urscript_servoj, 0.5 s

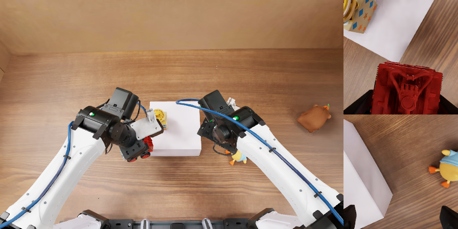R joints 29 84 69 -62 10 58, 275 -130 161, 26 -5 -96, -49 -87 -9, 79. L joints -23 81 70 -68 11 37, 242 113 182, 10 -26 -96, -87 -48 4, 53. Camera 29 6 850, 43 1 -91, -1 -100 -2
servoj([0.5089, 1.4740, 1.2004, -1.0834, 0.1740, 1.0066]) # right
rq_move(44) # right
servoj([-0.3977, 1.4130, 1.2203, -1.1846, 0.1887, 0.6498]) # left
rq_move(114) # left

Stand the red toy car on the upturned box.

servoj([0.3691, 1.4762, 1.0488, -1.0341, 0.2806, 1.3255]) # right
rq_move(41) # right
servoj([-0.7517, 1.4742, 1.3909, -1.1410, -0.0813, -0.1624]) # left
rq_move(220) # left
